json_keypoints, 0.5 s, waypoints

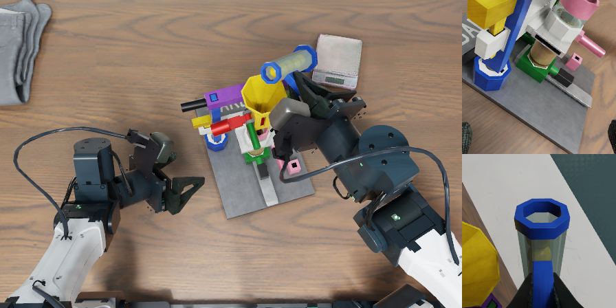R 336 -60 337, 88 47 -7, 32 -47 82, 12. L 270 124 118, 44 -77 -46, -66 -63 41, 90. Camera 22 38 925, 33 0 -95, 0 -100 0
{"right": {"points": [230.4, -116.6, 345.9, 331.1, -52.9, 324.3, 341.1, -67.9, 350.5]}, "left": {"points": [217.4, 216.4, 173.5, 233.9, 89.5, 141.1, 306.6, 158.3, 95.5]}}

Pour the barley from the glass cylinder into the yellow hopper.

{"right": {"points": [237.6, -121.2, 325.2, 342.4, -67.6, 299.7, 349.2, -76.9, 316.1]}, "left": {"points": [217.6, 216.6, 173.5, 233.6, 89.4, 141.5, 307.0, 158.5, 95.5]}}
